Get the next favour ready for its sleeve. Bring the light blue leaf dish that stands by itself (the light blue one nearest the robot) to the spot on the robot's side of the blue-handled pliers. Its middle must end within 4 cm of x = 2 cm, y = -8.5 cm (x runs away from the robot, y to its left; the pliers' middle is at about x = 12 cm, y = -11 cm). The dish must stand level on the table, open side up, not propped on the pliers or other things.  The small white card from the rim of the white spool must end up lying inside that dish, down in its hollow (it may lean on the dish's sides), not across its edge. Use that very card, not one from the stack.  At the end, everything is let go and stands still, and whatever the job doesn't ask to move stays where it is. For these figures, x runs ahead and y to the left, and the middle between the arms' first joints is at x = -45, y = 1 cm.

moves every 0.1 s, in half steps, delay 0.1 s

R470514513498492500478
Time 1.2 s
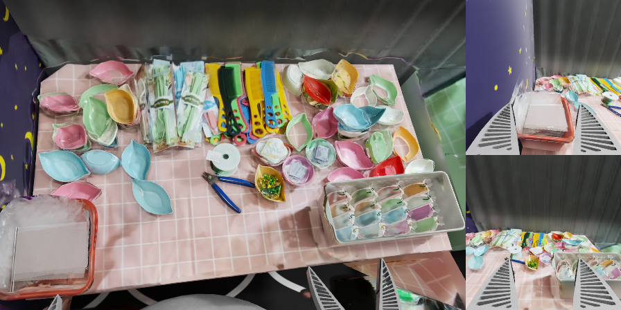C568 R565671269490538592599498512113e560630106 L426674255489538592599500513119e465629095

R441526528494484497478
R409540544492476497491
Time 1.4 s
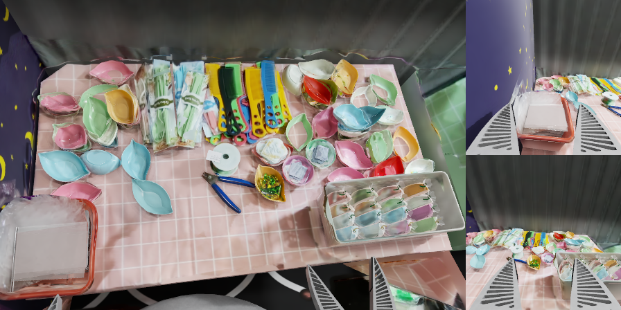C568 R560673270486540591599498516095e562634109 L426674255489538592599500513119e465629095

R389546554492472497500
R381548559492470495500
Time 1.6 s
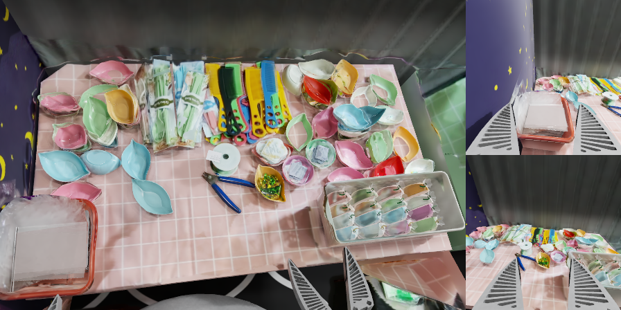C568 R549679275478543587597499525096e566644116 L426674255489538592599500513119e465629095

R383546562492468495500
R384544564492468495500
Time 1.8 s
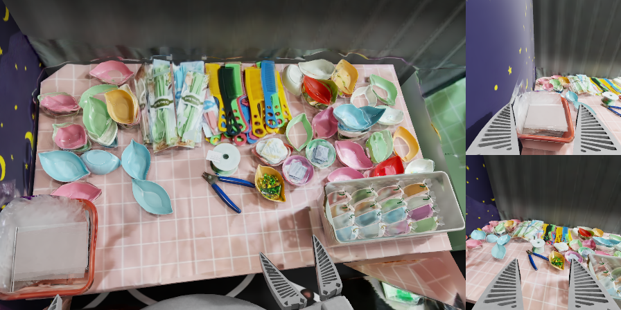C568 R537685281469547583593499536096e570654127 L426674255489538592599500513119e465629095

R386544564492470495500
R386542564492470495500
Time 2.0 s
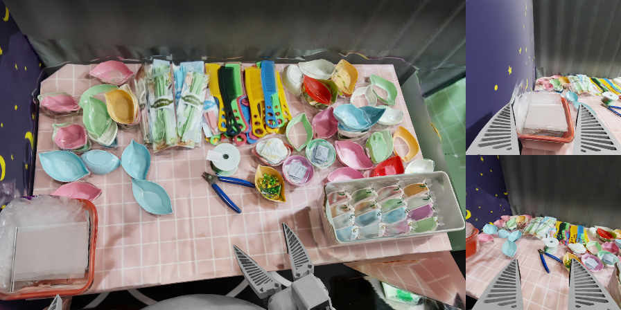C568 R525690286461550577589499546096e572663140 L426674255489538592599500513119e465629095

R386544564492470495500
R386544564492472495500
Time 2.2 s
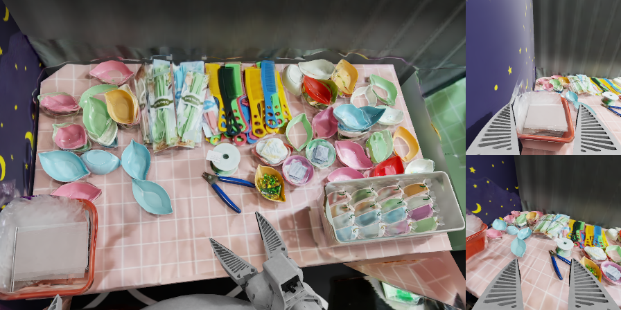C568 R513696292453553571583500555096e573669154 L426674255489538592599500513119e465629095

R388546564492472495500
R392548565494474495500
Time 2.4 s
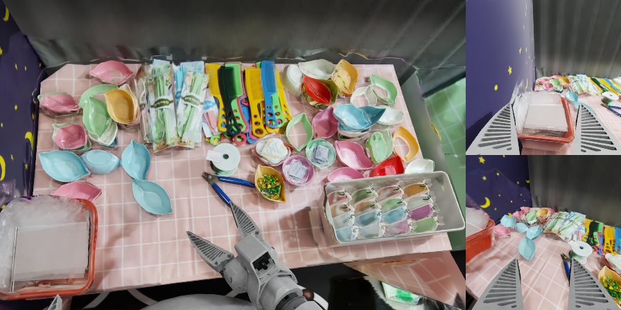C568 R500702297447557564577500564096e572672168 L426674255489538592599500513119e465629095

R399550563495476493500
R409544556494480495500
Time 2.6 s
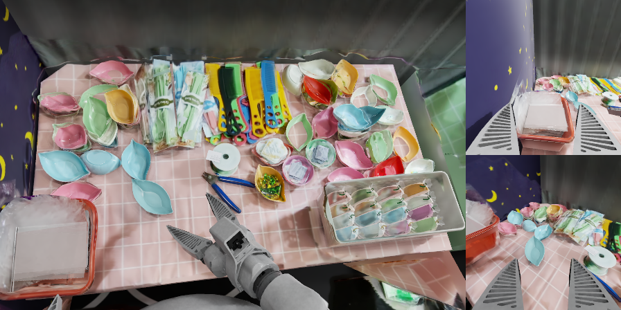C568 R490709302444560557571501570096e570673179 L426674255489538592599500513119e465629095

R424536554496484496500
R441526540498488496500
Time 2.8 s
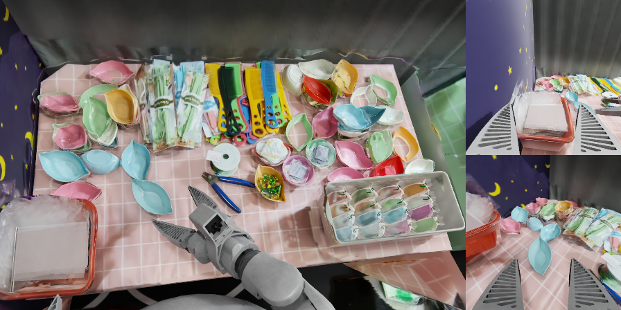C568 R482714307442562552567501574096e567673188 L426674255489538592599500513119e465629095

R456516531498492498500
R478504520
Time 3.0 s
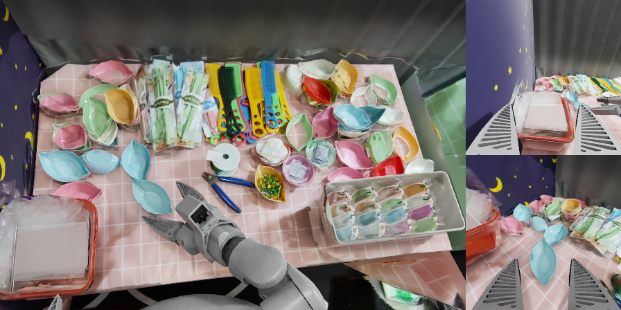C568 R478716309441563550565501576096e565672193 L426674255489538592599500513119e465629095

R489498509
R494496501
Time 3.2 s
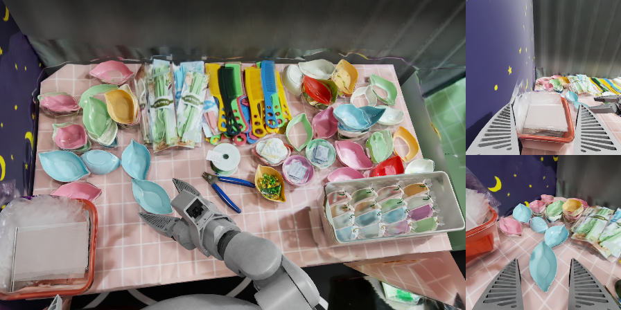C568 R477716311441563549565501576096e564672195 L426674255489538592599500513119e465629095

R496496500
R498498502
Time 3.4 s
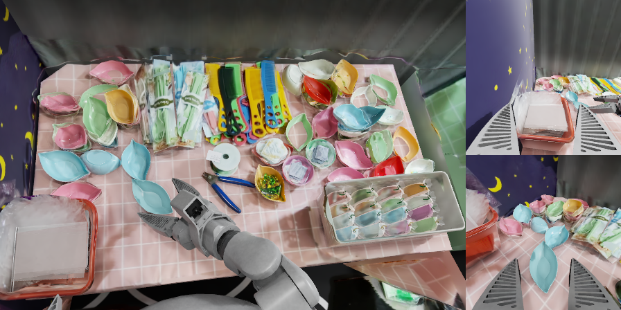C568 R476716311440563549564501576096e564672195 L426674255489538592599500513119e465629095

R498498502
R498498502
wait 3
R491518507498500496500
R483536512495500493500
R480544520493502491500
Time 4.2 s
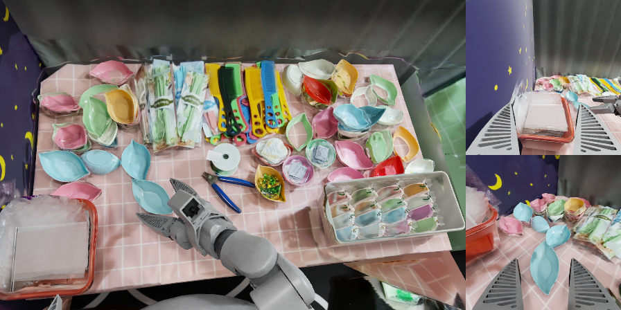C568 R474720311441565548564501577096e562671197 L426674255489538592599500513119e465629095

R481546524493502491500
R484538518495502493500
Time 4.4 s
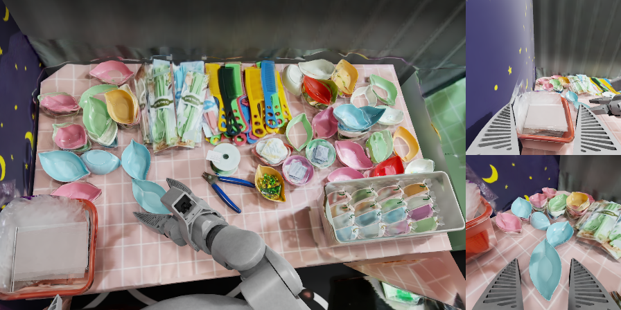C568 R472725313444568546564501577096e558671200 L426674255489538592599500513119e465629095

R488530517497502494500
R491514511
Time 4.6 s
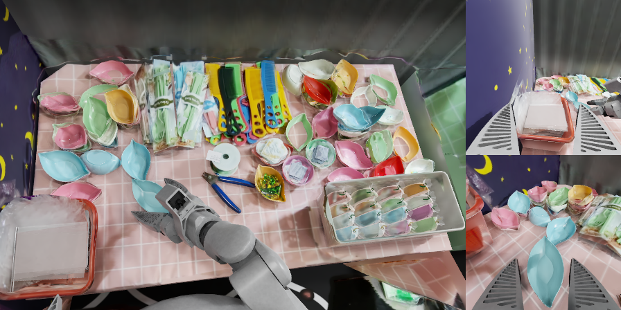C568 R471728314445570545565501576096e556670202 L426674255489538592599500513119e465629095

R497502508
R502498504
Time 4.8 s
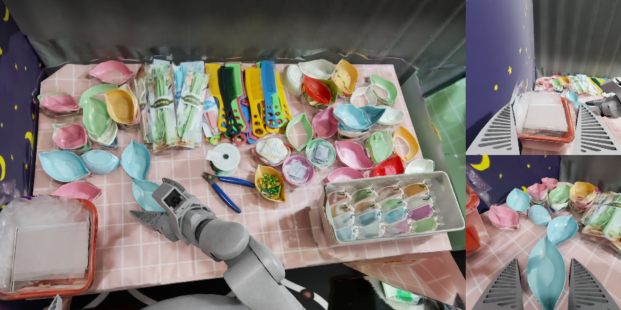C568 R470729315446571545565501576096e555669203 L426674255489538592599500513119e465629095

hold
hold
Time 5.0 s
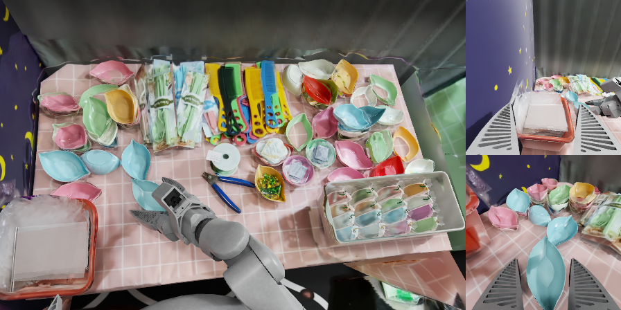C568 R470729315446571546565501576096e555669203 L426674255489538592599500513119e465629095

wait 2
R500502502500500500464
R500504502500500500464
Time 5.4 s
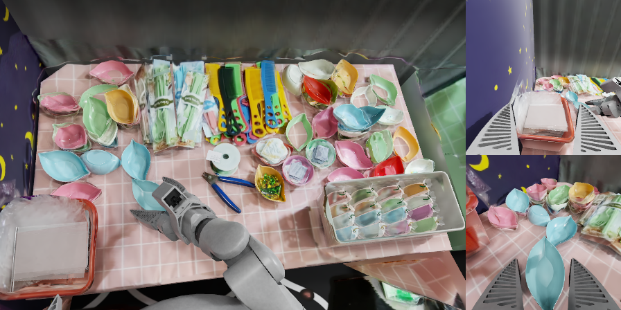C568 R470729315446571546565501576079e555669203 L426674255489538592599500513119e465629095

R498504504500500500482
R496504504500500500495
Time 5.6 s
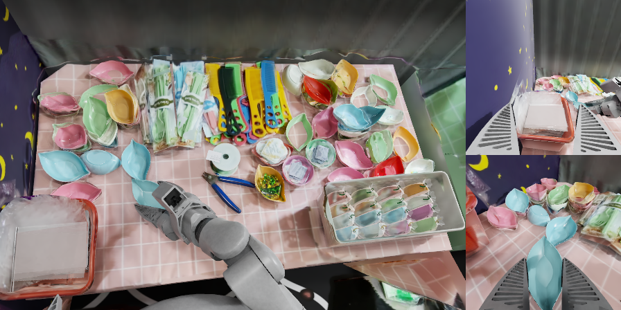C568 R470729316446571546565501576066e555669204 L426674255489538592599500513119e465629095

R498502500500500500495
R500500498498500500495
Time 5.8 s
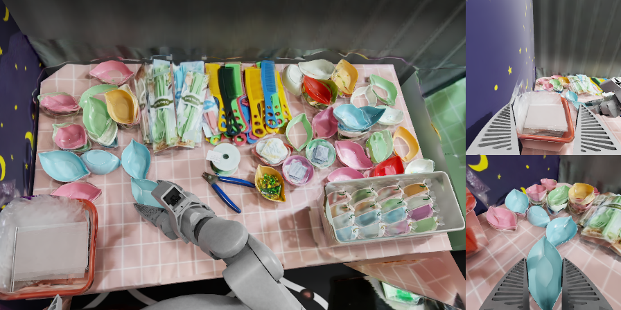C568 R470729316446570546565501576066e554669204 L426674255489538592599500513119e465629095

R506484499498500500505
R512470497
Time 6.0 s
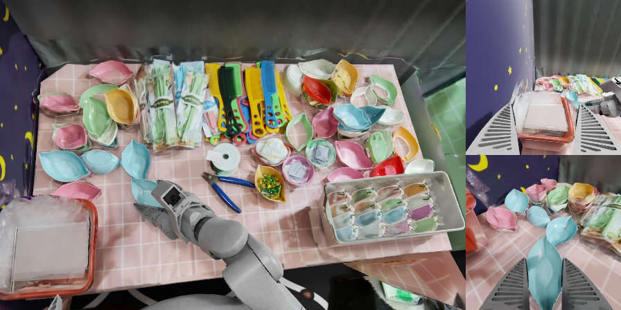C568 R470728316446571545565501576066e555669204 L426674255489538592599500513119e465629095

R519462496
R525464495
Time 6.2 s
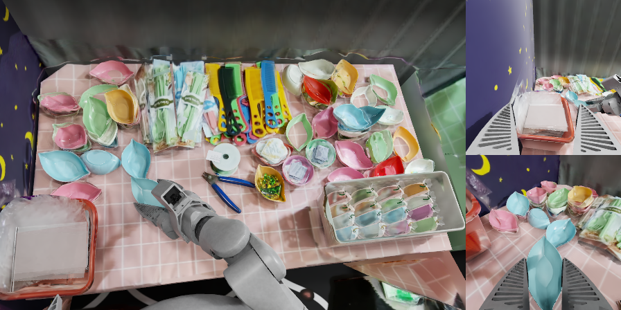C568 R471724316446571546565500576066e556669204 L426674255489538592599500513119e465629095

R515480496
R505498494
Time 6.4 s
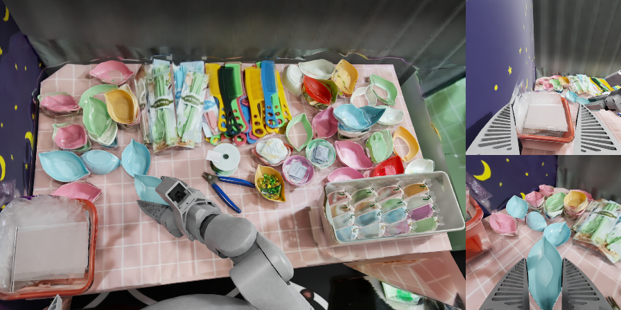C568 R473721316446571546565500576066e557669205 L426674255489538592599500513119e465629095

R501504492
R501504494
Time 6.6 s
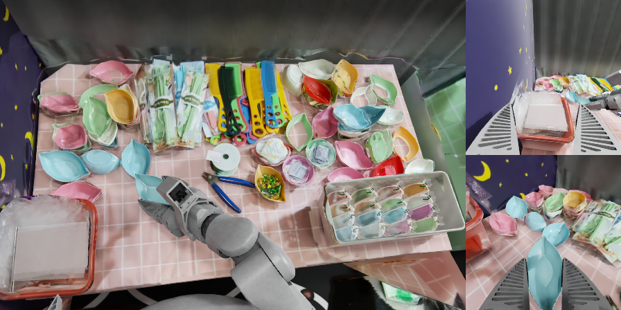C568 R473721316446571546565500576066e557669205 L426674255489538592599500513119e465629095

R499502494
R499502494
R500502496
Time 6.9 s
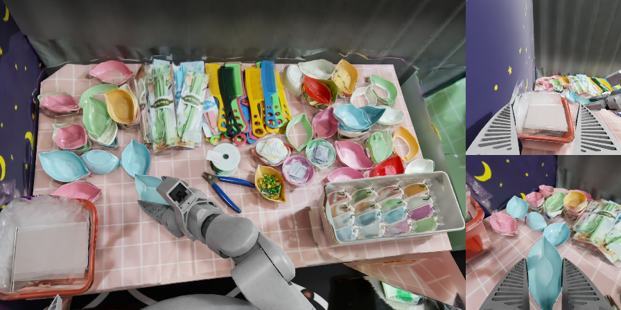C568 R473721316446571546565500576066e557669205 L426674255489538592599500513119e465629095

R500502498
hold
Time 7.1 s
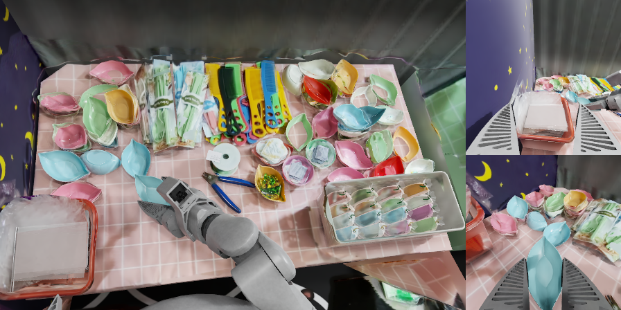C568 R473721315446571546565501576066e557669204 L426674255489538592599500513119e465629095

R528502485500514500500
R554500470500528500500
R576506446500542500500
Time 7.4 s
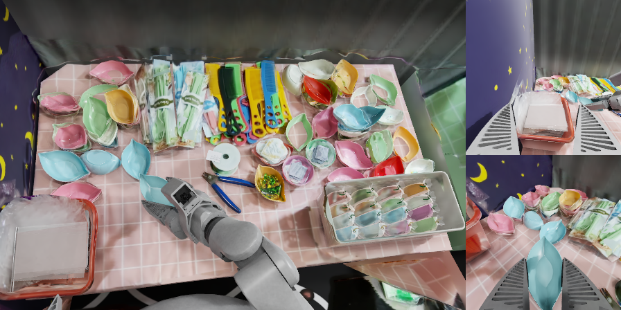C568 R479720314450570551572500570066e556671197 L426674255489538592599500513119e465629095

R596508436498550500500
R601510425496554502500
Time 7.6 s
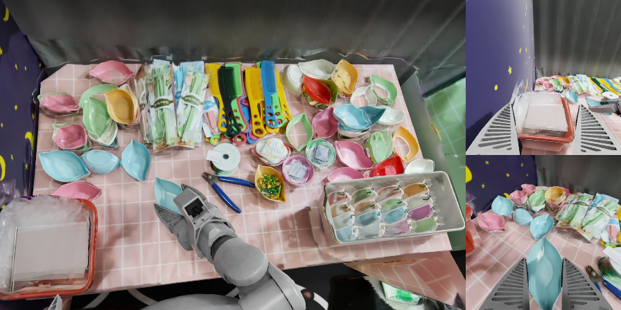C568 R489720309460570559583500556066e552672185 L426674255489538592599500513119e465629095

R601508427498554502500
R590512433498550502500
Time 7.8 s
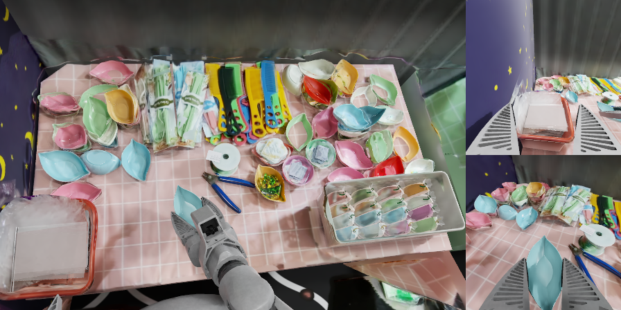C568 R500720302472570565592500539066e546671171 L426674255489538592599500513119e465629095

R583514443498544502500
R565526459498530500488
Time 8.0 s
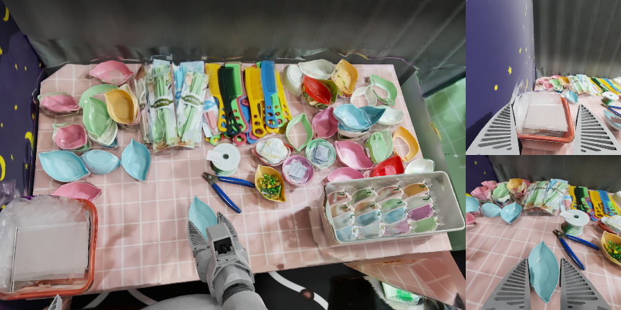C568 R510722295484571569598501522057e541667159 L426674255489538592599500513119e465629095

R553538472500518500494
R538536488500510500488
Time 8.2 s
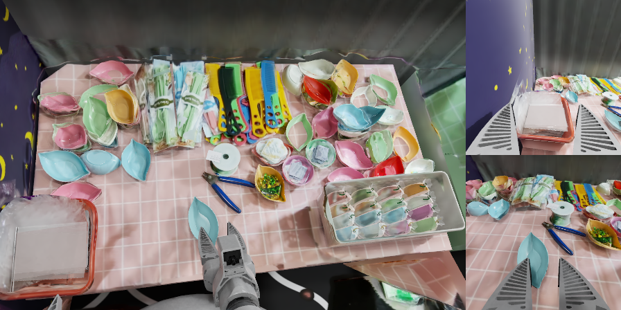C568 R514725294487571570598501517050e540666155 L426674255489538592599500513119e465629095

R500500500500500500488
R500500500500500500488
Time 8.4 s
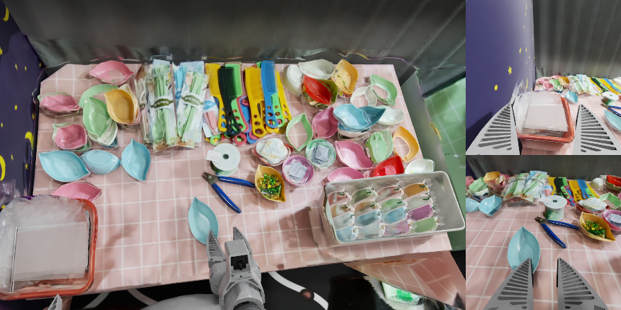C568 R516727293488571569599501516039e540666154 L426674255489538592599500513119e465629095

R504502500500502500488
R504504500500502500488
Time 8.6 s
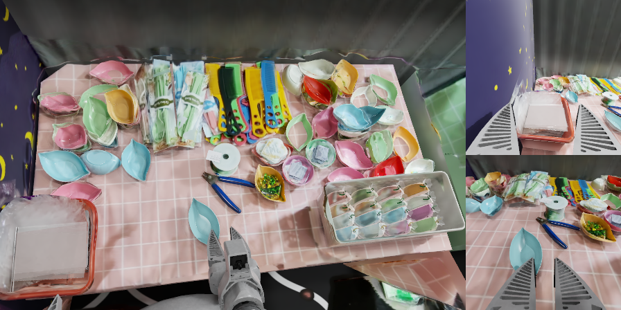C568 R515727293488571569599501516030e540666154 L426674255489538592599500513119e465629095

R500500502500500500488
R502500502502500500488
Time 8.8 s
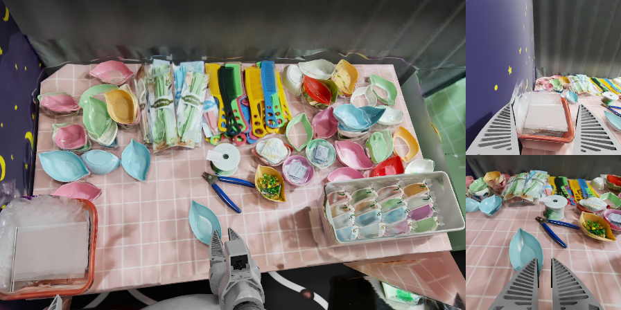C568 R515727293488571569599501516021e540666154 L426674255489538592599500513119e465629095

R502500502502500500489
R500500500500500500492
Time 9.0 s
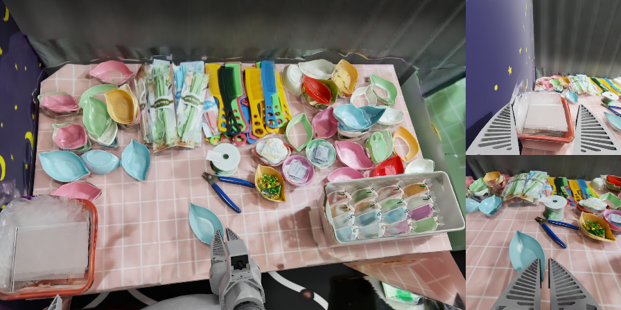C568 R516727293488571570599501516011e540666154 L426674255489538592599500513119e465629095

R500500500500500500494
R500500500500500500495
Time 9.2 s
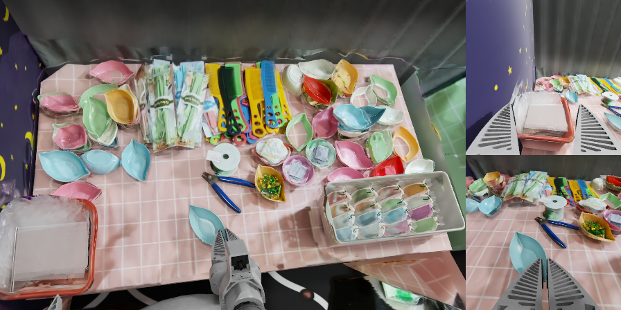C568 R516727293488571570599501516007e540666153 L426674255489538592599500513119e465629095

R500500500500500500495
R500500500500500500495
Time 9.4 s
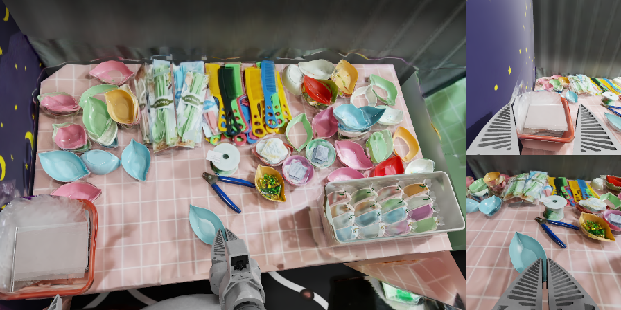C568 R516727293488571570599501516007e540666153 L426674255489538592599500513119e465629095

R500496500500500500540
R500494500500500500540
R498468500502494500540
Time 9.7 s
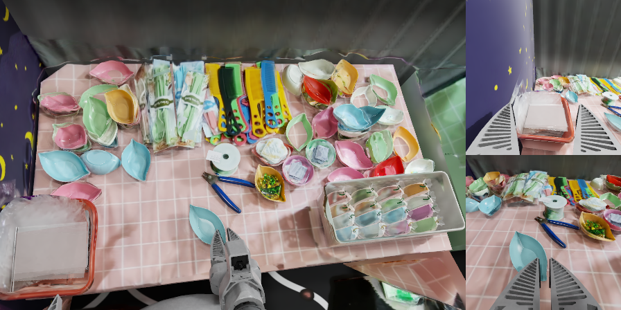C568 R516727293488571569599501516040e541666153 L426674255489538592599500513119e465629095

R494442499504486500540
R486450502508466501540
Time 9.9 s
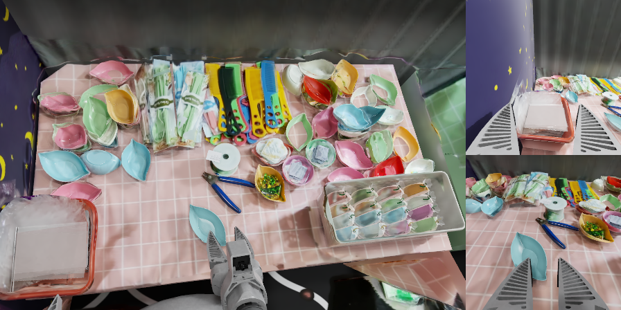C568 R516722292485571569598501520067e544667154 L426674255489538592599500513119e465629095

R478468502512446503531
R492480503512446501515
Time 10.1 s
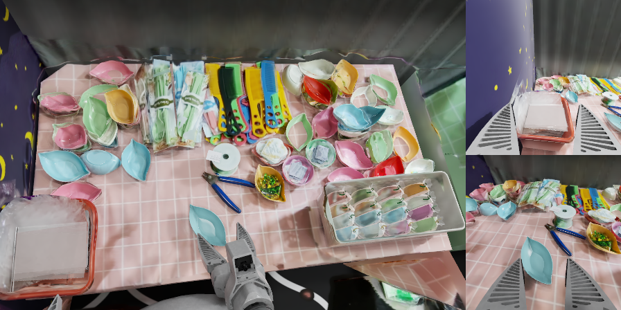C568 R512719292470568567593503538092e555670156 L426674255489538592599500513119e465629095

R489478507514450500506
R489482507512462499500
